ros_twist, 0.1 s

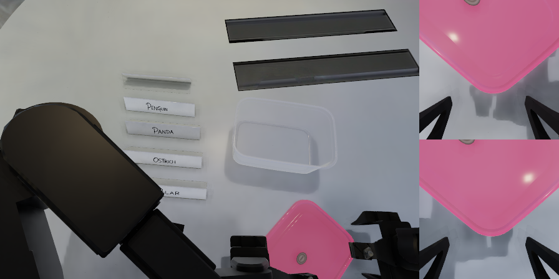R 231 -337 41, -1 18 -98, 100 -4 -2, 95. L 192 -88 48, 0 -17 -98, -100 1 -1, 91. Camera 271 2 562, 39 -2 -92, -1 -100 2

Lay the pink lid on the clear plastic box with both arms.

right_twist: {linear: {x: -0.002, y: 0.004, z: 0.000}, angular: {x: 0.00, y: 0.00, z: 0.00}}
right_gripper: {position: 0.095}
left_twist: {linear: {x: -0.006, y: -0.001, z: -0.004}, angular: {x: 0.01, y: 0.03, z: 0.00}}
left_gripper: {position: 0.092}
